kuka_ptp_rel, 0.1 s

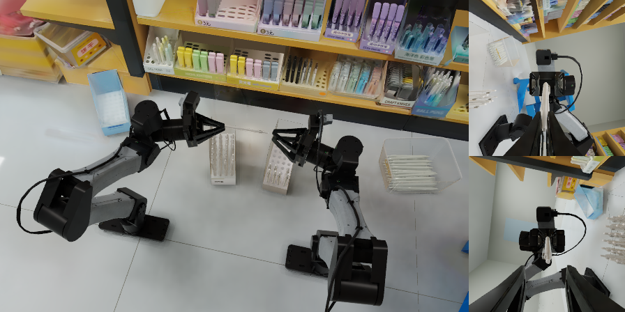R joints 7 52 21 39 -69 86, 214 -93 279, 25 97 5, 20 0 -98, 39. L joints -17 53 22 36 58 -83, 214 61 275, 26 -96 4, -19 -1 98, 7. Camera -379 -109 1100, 52 12 -84, 21 -98 0

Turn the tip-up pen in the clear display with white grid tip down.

R: GRIP(39.5)
L: PTP_REL {A1 -0.09, A2 0.10, A3 0.05, A4 -0.05, A5 -0.14, A6 0.10}
L: GRIP(0.0)
